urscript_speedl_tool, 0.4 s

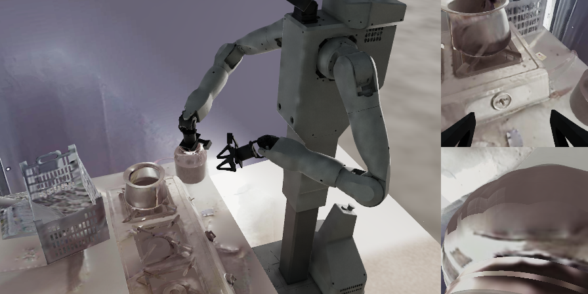R -139 1259 1796, 5 97 24, -39 24 -89, 21. L -5 1107 1508, -91 42 2, 3 0 100, 69. Base. Head 0 54. Camera 1393, 0 56 83, 100 0 0

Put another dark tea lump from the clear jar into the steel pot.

speedl(in_tool([0.007, -0.003, -0.044, 0.05, 0.03, 0.00]), a=5) # right
rq_move(206) # right
speedl(in_tool([0.000, 0.000, 0.000, 0.00, 0.00, 0.00]), a=5) # left
rq_move(60) # left
set_base([0.000, 0.000, 0.000])
set_head([0.00, 0.00])
